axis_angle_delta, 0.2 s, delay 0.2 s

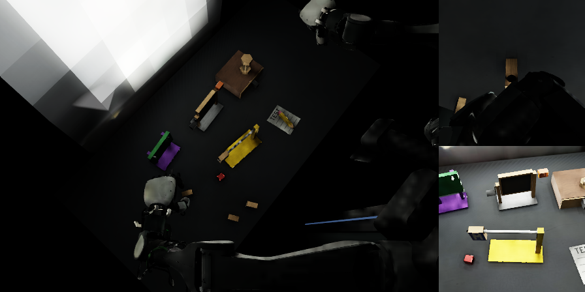R 410 -369 191, 9 18 -98, 89 -46 0, 29, tips -48 -99 66, -48 -44 71, -30 -74 2, -42 -74 -12, -52 -71 -29. L 409 301 65, -31 -48 -82, 84 -55 0, 29, tips 11 -96 78, 11 -42 79, 18 -73 14, 36 -72 6, 55 -70 -2. Camera 239 317 1011, 19 -21 -96, -76 -65 0

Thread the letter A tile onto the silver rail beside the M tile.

right position: 0.0 0.0 0.0; rotation: 0.88 0.21 0.42 0.1; gripper: 3.5; thumb: 0.0 0.0 0.0; index: 0.0 0.0 0.0
left position: -0.3 -0.4 -2.0; rotation: 0.04 0.87 0.48 0.2; gripper: 3.6; thumb: 0.0 0.0 0.0; index: 0.0 0.0 0.0
